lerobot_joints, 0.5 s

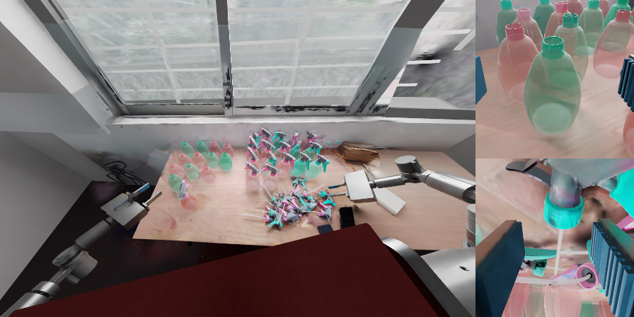R joints 130 -20 16 49 144 -63 -116, 270 -584 63, 29 55 -79, -91 42 -4, 38. L joints -65 -55 101 -97 41 -26 -60, 415 333 163, 75 -61 -24, -63 -78 -1, 74. Torso joints 194. Base. Head -11 51. Camera 60 -15 754, 61 -12 -78, -20 -98 0
{"right_j1.pos": 130.4, "right_j2.pos": -20.1, "right_j3.pos": 15.6, "right_j4.pos": 49.0, "right_j5.pos": 143.6, "right_j6.pos": -63.1, "right_j7.pos": -115.6, "right_grip.pos": 52, "left_j1.pos": -64.9, "left_j2.pos": -54.8, "left_j3.pos": 101.1, "left_j4.pos": -96.5, "left_j5.pos": 40.5, "left_j6.pos": -25.9, "left_j7.pos": -60.0, "left_grip.pos": 100, "t1.pos": 193.9, "forward.pos": 0.0, "left.pos": 0.0, "turn_left.pos": 0.0, "pan.pos": -11.4, "tilt.pos": 51.5}

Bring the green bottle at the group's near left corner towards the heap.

{"right_j1.pos": 129.2, "right_j2.pos": -22.6, "right_j3.pos": 15.8, "right_j4.pos": 46.5, "right_j5.pos": 145.0, "right_j6.pos": -63.1, "right_j7.pos": -113.8, "right_grip.pos": 52, "left_j1.pos": -64.9, "left_j2.pos": -54.8, "left_j3.pos": 101.1, "left_j4.pos": -96.6, "left_j5.pos": 40.5, "left_j6.pos": -25.9, "left_j7.pos": -60.0, "left_grip.pos": 100, "t1.pos": 193.9, "forward.pos": 0.0, "left.pos": 0.0, "turn_left.pos": 0.0, "pan.pos": -11.3, "tilt.pos": 51.4}
